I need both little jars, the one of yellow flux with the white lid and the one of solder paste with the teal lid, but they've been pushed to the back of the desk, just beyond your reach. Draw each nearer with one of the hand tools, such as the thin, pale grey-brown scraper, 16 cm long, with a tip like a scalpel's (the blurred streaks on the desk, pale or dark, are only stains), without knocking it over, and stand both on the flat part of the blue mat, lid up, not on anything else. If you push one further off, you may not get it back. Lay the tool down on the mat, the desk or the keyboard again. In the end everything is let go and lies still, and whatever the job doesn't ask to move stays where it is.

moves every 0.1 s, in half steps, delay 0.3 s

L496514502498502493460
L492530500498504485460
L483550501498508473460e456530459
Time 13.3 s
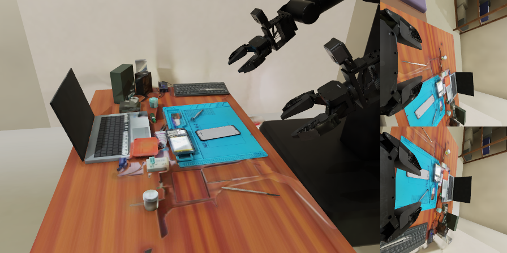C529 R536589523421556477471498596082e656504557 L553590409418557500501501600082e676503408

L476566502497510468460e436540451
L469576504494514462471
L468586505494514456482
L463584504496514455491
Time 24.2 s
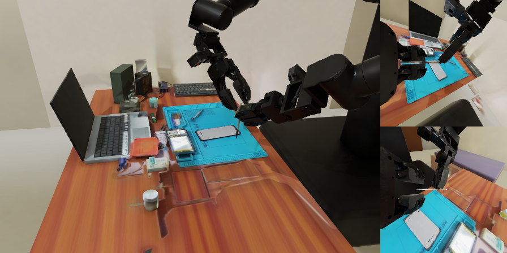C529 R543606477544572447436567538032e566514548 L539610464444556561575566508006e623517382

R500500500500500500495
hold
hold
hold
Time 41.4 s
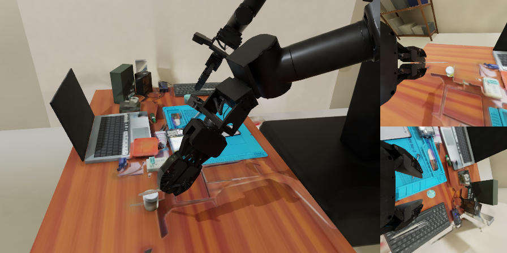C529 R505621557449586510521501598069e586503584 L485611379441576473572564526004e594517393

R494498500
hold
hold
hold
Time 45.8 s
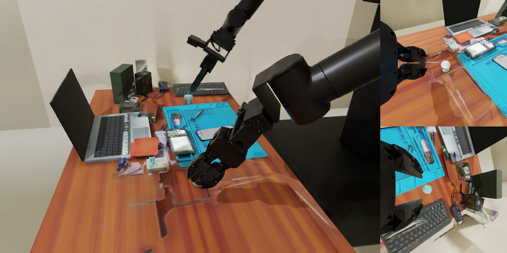C529 R502624561451587512525500597069e584505581 L502623401449584519581554478004e599512381

hold
hold
hold
L493496499501496501497
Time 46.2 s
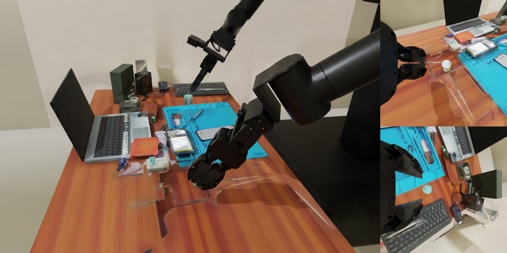C529 R502624561451587512525500597069e584505581 L502623401449584518581554478004e599512381

L484492496504490501497
L491496497510478504497
L504502498514468505497
L517508502517462505497
L517508502519456506497
L517508502520454508497
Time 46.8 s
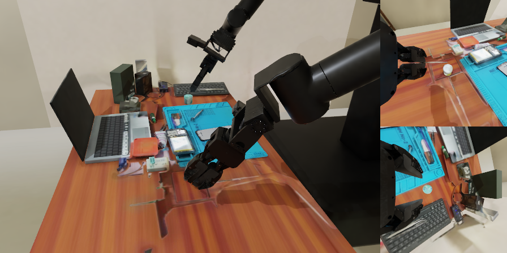C529 R502624561451587512525500597069e584505581 L501622399446582516582556490004e600513382

L519508504521456506497
L518508501520456505497
L515506498519454506497
L516506501520454508497
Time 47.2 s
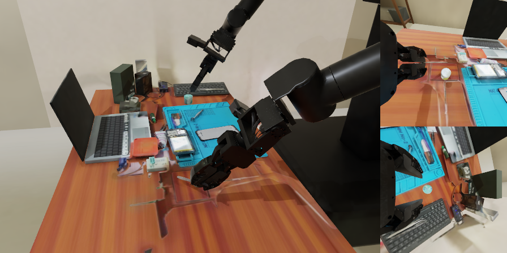C529 R502624561451587512525500597069e584505581 L503623399439578509578559519004e608517385

L517506502521456506497
L517508499520456505497
L515506498519454506497
L515506498520454508497
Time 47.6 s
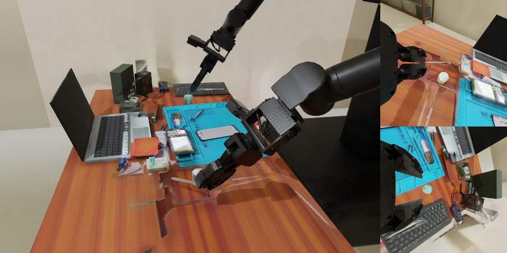C529 R502624561451587512525500597069e584505581 L507625399433575498562557554004e615522392

L515506498520454508497
L517508497519454506497
L517508499520454505497
L517506497520454505497e504506528
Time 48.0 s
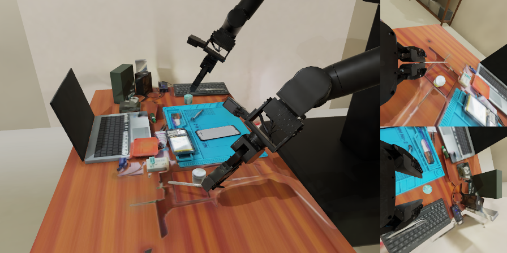C529 R502624561451587512525500597069e584505581 L510626399432572487537550578004e619525401

L515506495519454506497e501504523
L511508497516462506497
L510514501516468506497
L504526498509480505497
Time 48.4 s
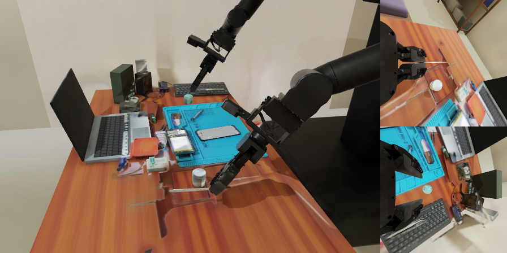C529 R502624561451587512525500597069e584505581 L513628398436572474506538592004e620527409

L499538499503492503497e462498494
L493534499e458496483
L487522496
L487508499
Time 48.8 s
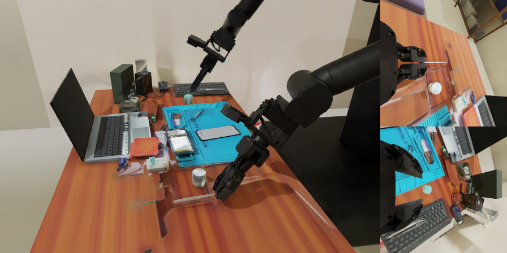C529 R502624561451587512525500597069e584505581 L516632398440574469489531595004e619527414

L492498500
L499498501500500503515
L499498501500500503515
L499500501500500500513
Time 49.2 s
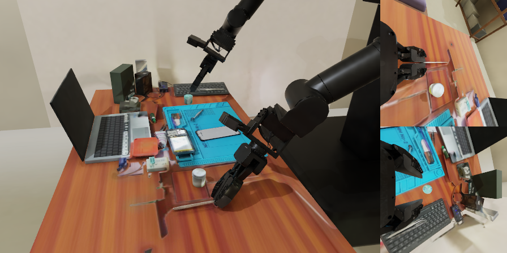C529 R502624561451587512525500597069e584505581 L515637397440573468487530594004e612527413

L499500501500500500506
hold
hold
hold
